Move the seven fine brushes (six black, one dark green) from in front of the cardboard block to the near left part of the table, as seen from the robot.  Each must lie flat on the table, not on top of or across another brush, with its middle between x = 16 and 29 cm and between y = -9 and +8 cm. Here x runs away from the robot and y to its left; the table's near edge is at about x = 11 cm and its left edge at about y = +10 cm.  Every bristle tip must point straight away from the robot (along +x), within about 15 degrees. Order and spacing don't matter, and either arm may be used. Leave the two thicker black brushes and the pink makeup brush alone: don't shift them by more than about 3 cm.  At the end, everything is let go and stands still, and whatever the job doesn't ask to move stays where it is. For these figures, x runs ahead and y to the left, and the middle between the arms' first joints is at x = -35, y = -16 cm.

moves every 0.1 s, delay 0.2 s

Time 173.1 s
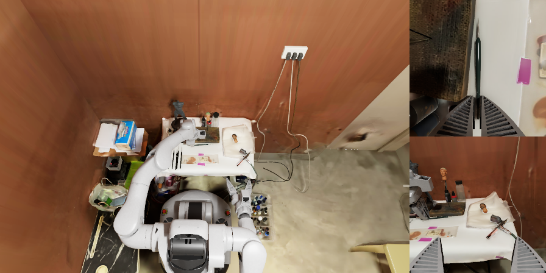C558 R553809368500538593600504498119e530764208 L485846445505598518508517402011e458723357

L500501500500500500495
hold
hold
hold
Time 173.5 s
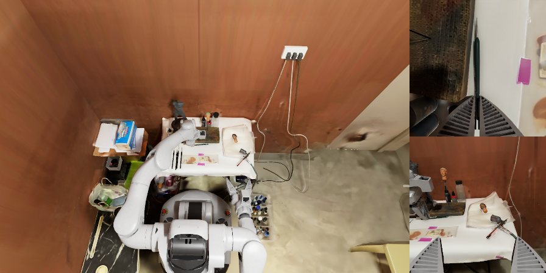C558 R553809368500538593600504498119e530764208 L485846445504598518508517402004e458723357

L500496499500500500507
L500489499
L499480498
L498476495
L497480495
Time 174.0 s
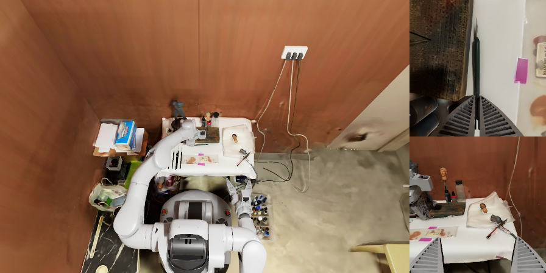C558 R553809368500538593600504498119e530764208 L485844444504598517507517402004e456721357

L497485497
L498492499
L499496500
hold
